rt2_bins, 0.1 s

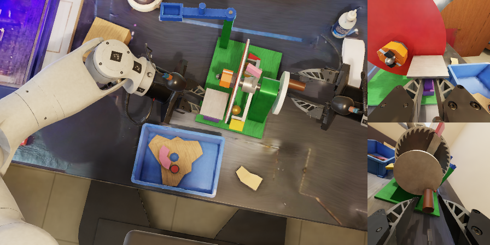R 464 -185 108, 27 91 -33, 86 -8 50, 49. L 386 -12 86, -8 -88 -46, -100 9 -1, 18. Camera 107 1 1068, 23 4 -97, 18 -98 0

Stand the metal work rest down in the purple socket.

0 128 128 128 128 128 128 99 129 128 127 128 128 128 255
